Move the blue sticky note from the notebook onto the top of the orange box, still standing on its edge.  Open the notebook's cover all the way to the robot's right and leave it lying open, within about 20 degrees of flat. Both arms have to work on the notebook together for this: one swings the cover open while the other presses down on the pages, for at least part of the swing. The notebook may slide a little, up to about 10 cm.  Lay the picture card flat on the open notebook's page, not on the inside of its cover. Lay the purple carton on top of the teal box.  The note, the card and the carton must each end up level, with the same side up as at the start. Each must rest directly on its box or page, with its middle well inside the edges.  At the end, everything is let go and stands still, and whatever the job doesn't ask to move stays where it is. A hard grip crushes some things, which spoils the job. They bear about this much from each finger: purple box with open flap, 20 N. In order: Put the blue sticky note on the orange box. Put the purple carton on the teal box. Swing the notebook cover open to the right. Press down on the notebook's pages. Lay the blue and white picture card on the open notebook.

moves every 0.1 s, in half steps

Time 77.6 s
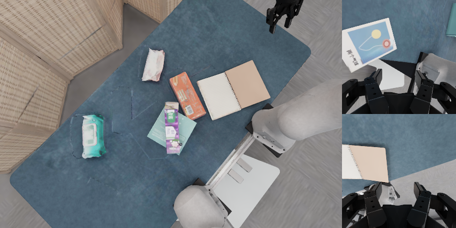C579 R609686370519587454593500537059e613577294 L477716138529577556530437571060e507580170

L475532405533404497500e471556364
L471530404534408501500e492562363
L471528404534412505500e513564368
L470522406531420509500e529562381
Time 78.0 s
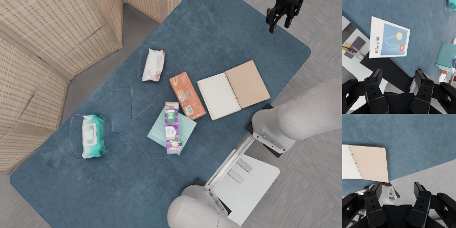C579 R609686370519587454593500537059e613577294 L478721125501567574495426567060e506587152

L471516414528430513500e539556399
L469508426522444514500e539546419
L466500444516460513500e531534444
L463494464510476512500e517522468
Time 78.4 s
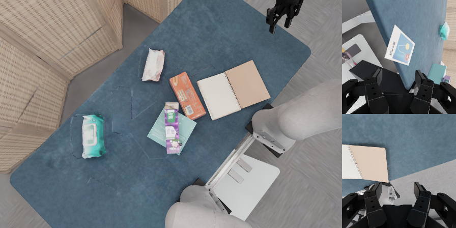C579 R609686370519587454593500537059e613577294 L480724116480560578481420557060e510593141

L461488478506486511500
L460486485503490509500
L463486488501492508500
L466488486501492508500
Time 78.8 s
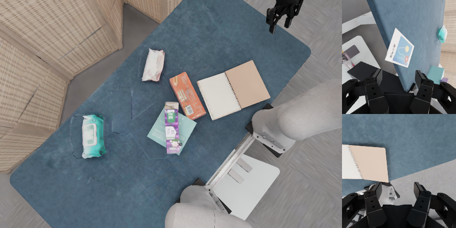C579 R609686370519587454593500537059e613577294 L478724115478559578480419555060e511594140

L470488487501492508500
L470488487501492508500
L470488487500492510500
L470488487500492510500
L470488487500492510500
L470488487500492510500
L470488487500492510500
L478490488501494508500
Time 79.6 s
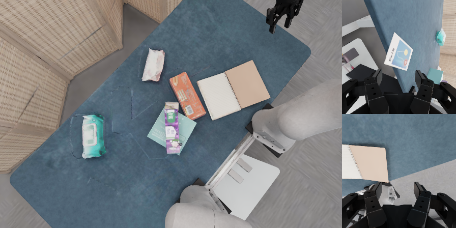C579 R609686370519587454593500537059e613577294 L476723115475558577480419555060e511594140

L487492492501498506500
L495496493
L499498496
hold
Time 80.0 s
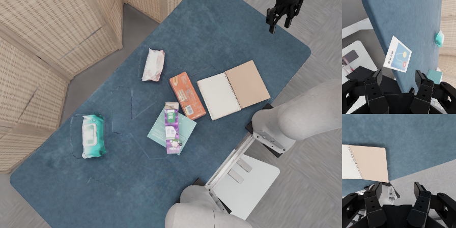C579 R609686370519587454593500537059e613577294 L475722114474558577481418555060e511595140

hold
hold
L500518500517500507478
L500536500532500513478
L502556498544500517479
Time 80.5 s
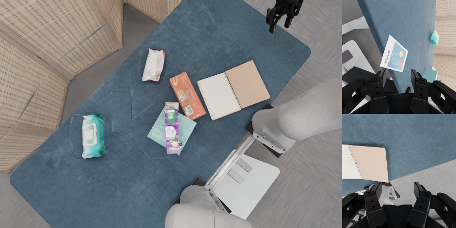C579 R609686370519587454593500537059e613577294 L475722115473550582483414548041e511598136

L501574494549498520493
L499582492553498521500
L497582491553500521500
L496574489551500520500
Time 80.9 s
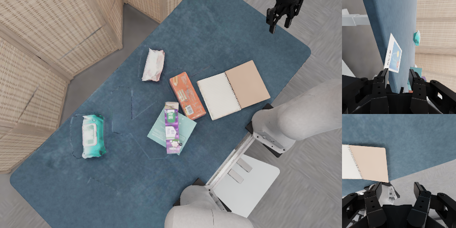C579 R609686370519587454593500537059e613577294 L476732116468524592491403522038e513617121

L496568489550502518500
L492554499538502514500
L489542508529502511500
L484524524515502506500
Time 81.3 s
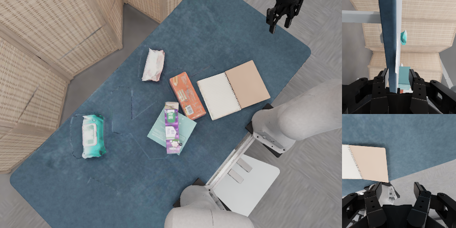C579 R609686370519587454593500537059e613577294 L475741118467502594499400501038e514637112

L480506535506502503500
L482494540
L483490542
L487492544
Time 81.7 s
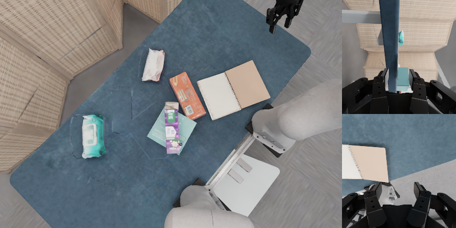C579 R609686370519587454593500537059e613577294 L472742122467497594502400498038e514640111

L490492547495500495500
L496490538495500495500
L500488526493500495500
L503488519493502495462
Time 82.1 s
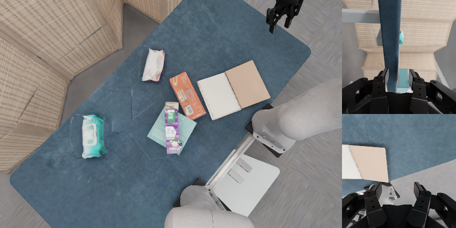C579 R609686370519587454593500537059e613577294 L470742125467496594502400496038e513639112

L502490512493502495462
L502492512493502495463
L502492512493502495478
L502492512493502495493
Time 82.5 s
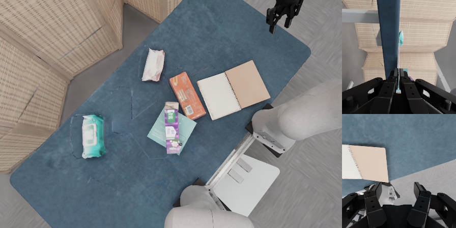C579 R609686370519587454593500537059e613577294 L470742125467496594502400497003e513639112

L502492512493502495500
L502492512493502495500
L502492512493502495500
L504492513494502497497
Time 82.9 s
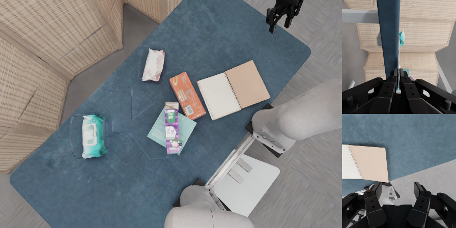C579 R609686370519587454593500537059e613577294 L470742126467498594501400499003e513637112

L504492511
L507496509
L507502505
L507504505
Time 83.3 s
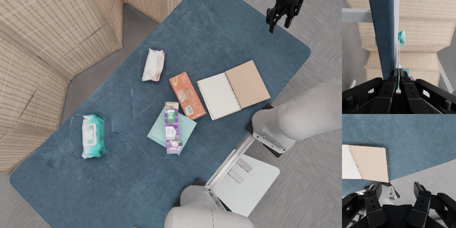C579 R609686370519587454593500537059e613577294 L470740127468500595500400500003e512635113

L508506503
L508506503
L506506503
L506506503
L506504503
L506480503
L504456501
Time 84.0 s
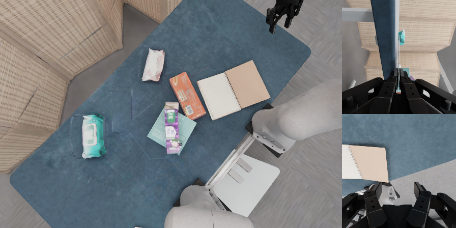C579 R609686370519587454593500537059e613577294 L471740127468500595500400500003e512633113

L502416500
L502380500
L502350500
L502334502
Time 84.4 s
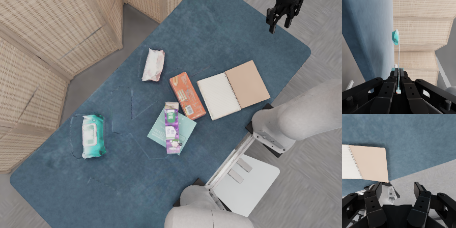C579 R609686370519587454593500537059e613577294 L470728127468499595502400500003e512625116

L504328503
L505330505501498494497
L505334507501498494497
L505336507503498494497
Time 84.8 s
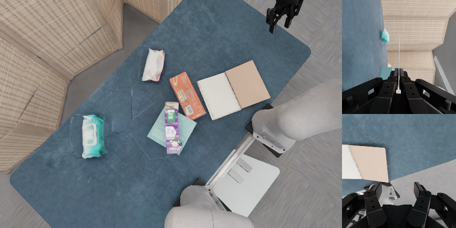C579 R609686370519587454593500537059e613577294 L470701126469500595502400501003e514606128

L507386505503496494497
L508434503503496494497
L506474503505496495497
L506494501509496495497
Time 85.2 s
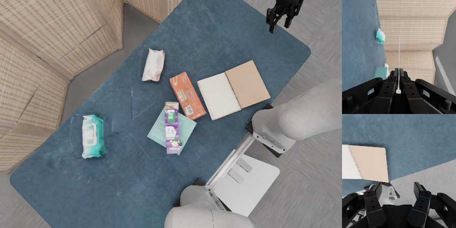C579 R609686370519587454593500537059e613577294 L470689127468503595502400504003e515598135

L504502499509498495497
L503502494509498495497
L501500492507498497497
L502500490507498497497
L502500490507498497497
L502500490507498497497
L502500490507498497497
L502500490507498497497
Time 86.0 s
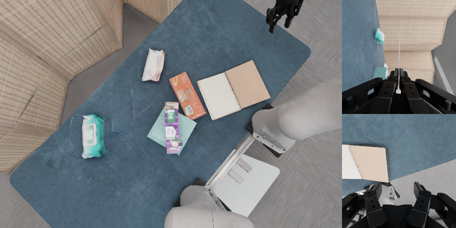C579 R609686370519587454593500537059e613577294 L470689128468502595501400503003e515598135

L502500490507498497497
L501502492507500497497
L501502494
L499502496
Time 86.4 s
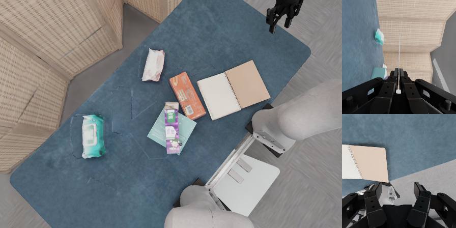C579 R609686370519587454593500537059e613577294 L471689128467501594500400501003e516598135

L497500495
L497500493
L497500493
L497500493
L497500493
L497500493
L497500493
L497500493
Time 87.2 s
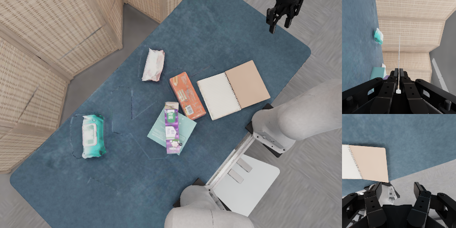C579 R609686370519587454593500537059e613577294 L471689128467500594499400500003e516598134

L499500494
L501500496
hold
hold
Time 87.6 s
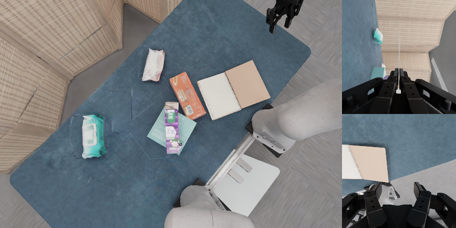C579 R609686370519587454593500537059e613577294 L470689127467499595500400499003e516599134

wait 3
L500500502e497498504
L493500505498504500497e491498503
L480500511498508500497e483498505
L465498519496514499497e468498507
L449498528494522499497e454498511
L433498538494528501497e439500515
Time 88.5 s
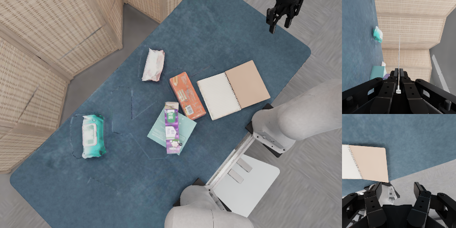C579 R609686370519587454593500537059e613577294 L466689129473500596500400500003e512599134

L419496548492532501497e428500519
L410496558492536501497e419502524
L402496569492540501497e412502530
L398496581491544503497e407504538
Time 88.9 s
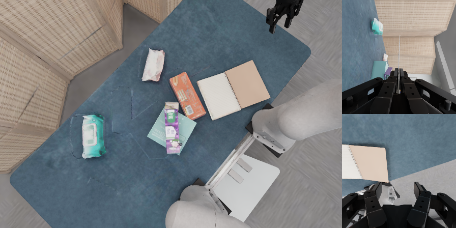C579 R609686370519587454593500537059e613577294 L453688139492504600501400504003e501599138

L394494594491546503497e404504545
L392494608491550503497e400506555
L393494625491552505497e398508565
L396494641491554505497e397508577
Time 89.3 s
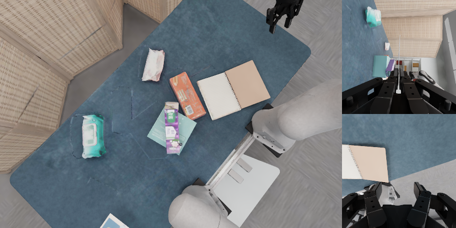C579 R609686370519587454593500537059e613577294 L437686156519508598505400507003e487600146

L404492659491558507497e399508589
L413492674491560507497e403510600
L425490691492562509497e409510613
L439488705492564509497e418510622
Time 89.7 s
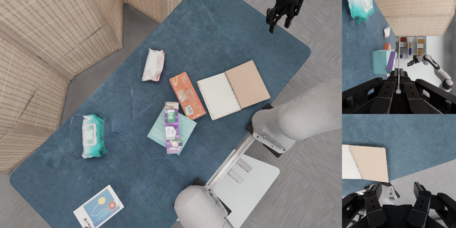C579 R609686370519587454593500537059e613577294 L424684185549513586512401508003e474600161

L457488718494564509497e428510632
L475486729494566509497e441510642
L499486737494566511497e454510649
L522484741496568512497e469510653
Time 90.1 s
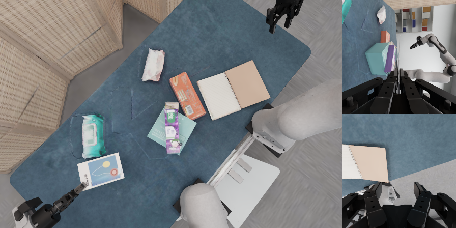C579 R609686370519587454593500537059e613577294 L421682222575518564519402505003e466601182

L546482742498568514497e485510658
L569480740498566514497e501510658
L592480736500566514497e515510656
L616480725502566512497e530510653
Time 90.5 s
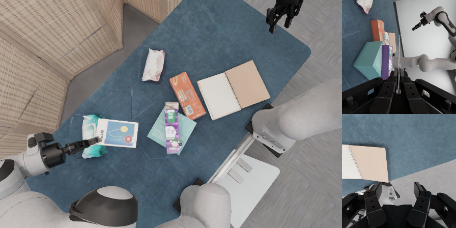C579 R609686370519587454593500537059e613577294 L433678261592524532526403497003e466602205

L638480715502566512497e543512647
L654480699504564511497e554512640
L669480683504562511497e566512632
L682478665504560511497e576512622
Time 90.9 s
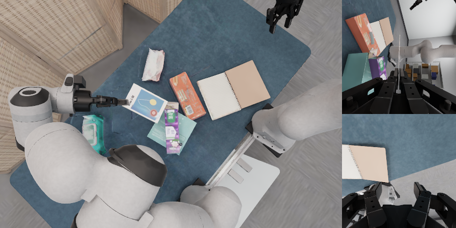C579 R609686370519587454593500537059e613577294 L460675293596528500528405486003e474603226

L689478646506558511497e584510611
L694478626507556509497e589510599
L696478606507554507497e591510588
L695478586507550507497e593510578
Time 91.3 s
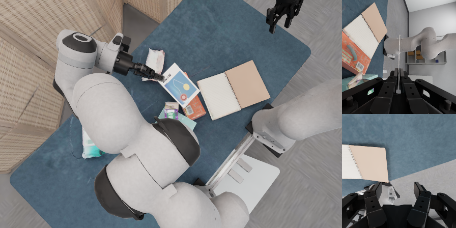C579 R609686370519587454593500537059e613577294 L492671313590533471526407474003e488603240

L688480569509546506497e593510566
L678482553509542506497e590508555
L666482539507540505497e586508546
L649484528508536503497e577508539
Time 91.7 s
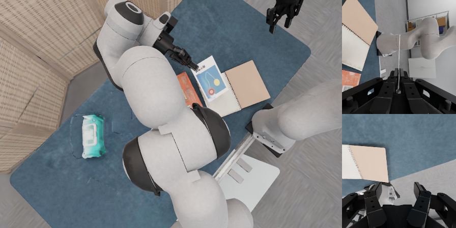C579 R609686370519587454593500537059e613577294 L522668320580536452521408465003e501604248

L632484521506530503497e570508531
L611488514506526503497e561508524
L589490510506520501497e550508518
L566492506504516501497e538506514
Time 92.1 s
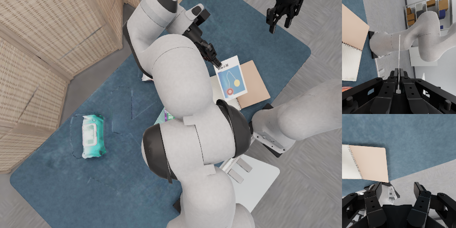C579 R609686370519587454593500537059e613577294 L541667322572538442516409461003e510604252

L539492506504510501497e527504510
L517494507e517504507
L503496509
L499496508
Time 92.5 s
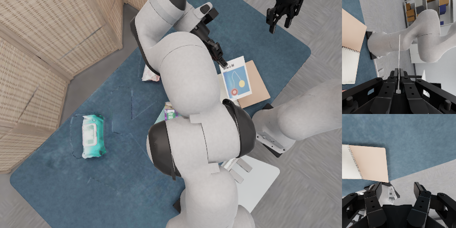C579 R609686370519587454593500537059e613577294 L544666322570539440515410460003e512605252

L501498508
L503498507
L505498507
L505496507
L505496507
L505496507
L505496507
L505496507
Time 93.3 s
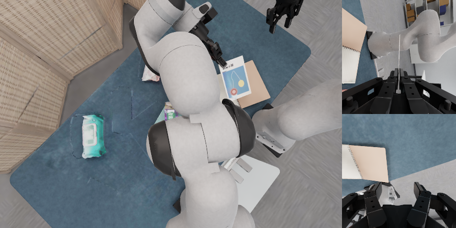C579 R609686370519587454593500537059e613577294 L543666322570539440515410460003e512605252

L505498505
L504500503
hold
hold
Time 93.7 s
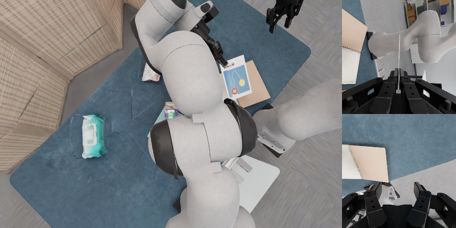C579 R609686370519587454593500537059e613577294 L544666322570539440516410459003e513605253

hold
hold
hold
hold
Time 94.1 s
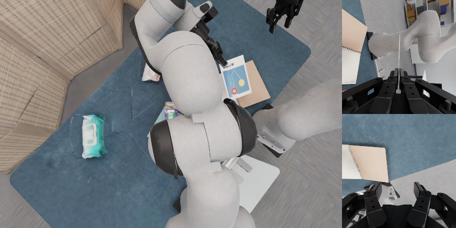C579 R609686370519587454593500537059e613577294 L544666322570539440515410459003e513605253

hold
hold
L502530500
L500560500
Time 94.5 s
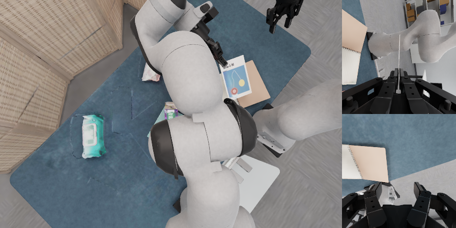C579 R609686370519587454593500537059e613577294 L544667322570539440515410459003e513606253

L500568502
L500586500
L501596496
L499582494
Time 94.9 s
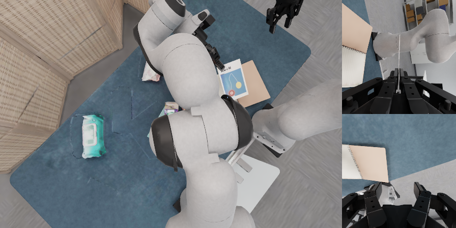C579 R609686370519587454593500537059e613577294 L544678324571537440513410459003e513610256

L497586491
L496590489
L496578489501500506497
L494586487501502506497
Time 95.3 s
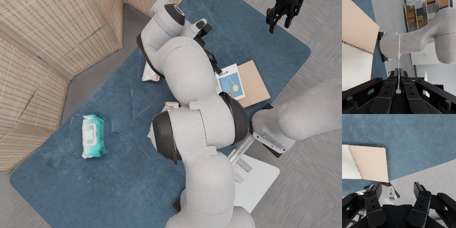C579 R609686370519587454593500537059e613577294 L545689324572536441513409460003e513614259

L494592485501502506497
L492582485503502507497
L492588485503504507497
L490592484503504507497
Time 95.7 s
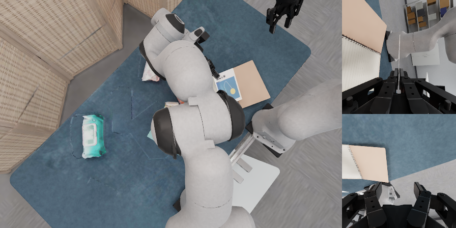C579 R609686370519587454593500537059e613577294 L545701324573536441513409460003e513619262

L490580484503504509497
L490586484501504508497
L490592486503506509497
L490580488503506509497
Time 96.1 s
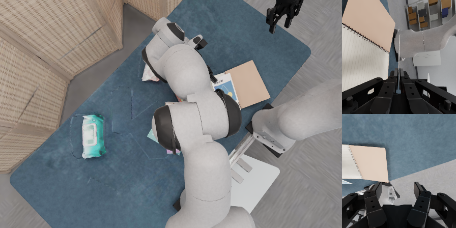C579 R609686370519587454593500537059e613577294 L546713323573536442513409461003e513624265

L489574490503506507497
L489568492503506507497
L486560496503506507497
L488554498503506509497
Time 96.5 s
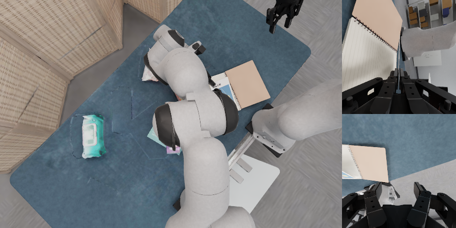C579 R609686370519587454593500537059e613577294 L546722323573536442513409461003e513629266

L489530494503506509515
L491508491505508507515
L492492487505508507532
L495482483505506509522
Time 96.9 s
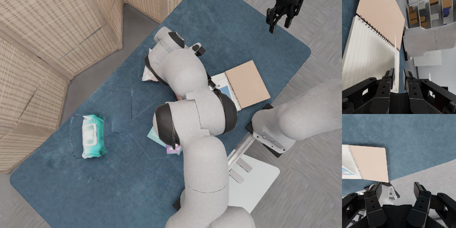C579 R609686370519587454593500537059e613577294 L546724323573536442513409461023e513630267

L492498489508504524517
L489514492514500539506
L487528494516496553500
L489532490515494559500
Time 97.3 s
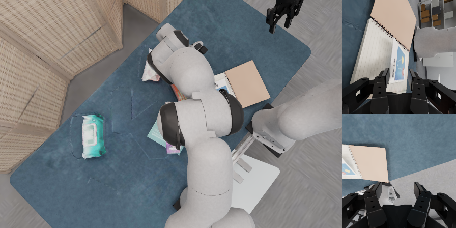C579 R609686370519587454593500537059e613577294 L546728326568549446527415455035e517627266

L490530484515494559500
L489530482515494559500
L480520485513496547500
L472508485508496536500
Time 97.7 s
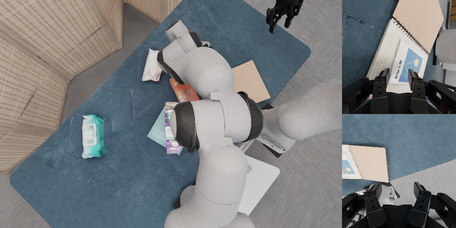C579 R609686370519587454593500537059e613577294 L546734328556568452547427451035e524620263

L463498492504498523500
L454496499501500516500
L451494502500500512500
L452494509500502510500
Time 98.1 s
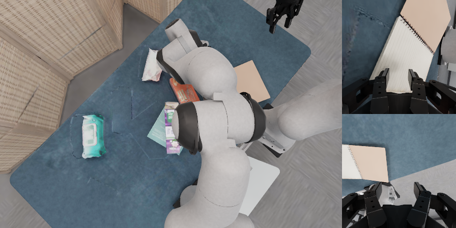C579 R609686370519587454593500537059e613577294 L542734329553572454552430450035e524618263

L453474517499502508500
L452458521499502508500
L451442525497502508500
L451434527497502508500
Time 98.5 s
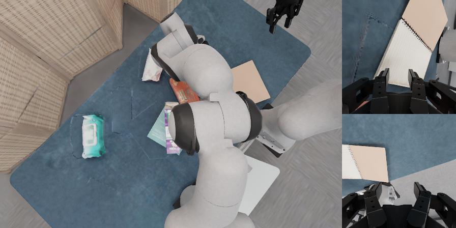C579 R609686370519587454593500537059e613577294 L537728333553572455552431450035e522618263

L456424521497502508500
L461418516497502508500
L466408509497502508500
L469396505497502508500
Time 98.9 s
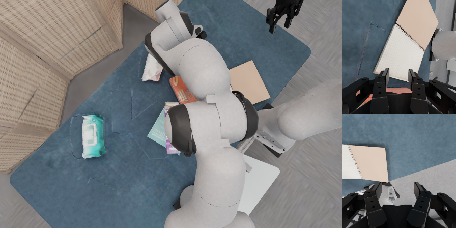C579 R609686370519587454593500537059e613577294 L534717337553571454551430450035e520618262

L474418498499502508500
L477446492499502508500
L480474489498500510500
L482492485497500508500
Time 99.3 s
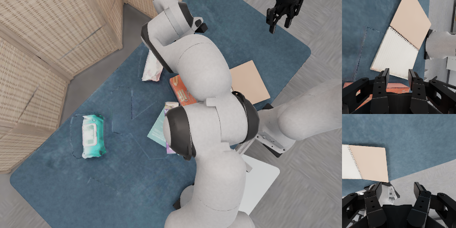C579 R609686370519587454593500537059e613577294 L533709339553572455551431449035e520616261

L484498485497500508500
L484498485497500508500
L484498485497500508500
L484498485497500508500
L484498485497500508500
L484498485497500508500
L488496486497500506500
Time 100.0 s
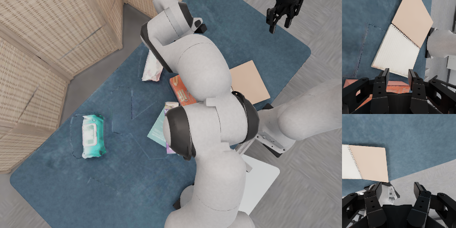C579 R609686370519587454593500537059e613577294 L531709338551573454553431450035e520616261

L494494489
L499492492
L501492492
L503492492
L503492492
L503492492
L503492492
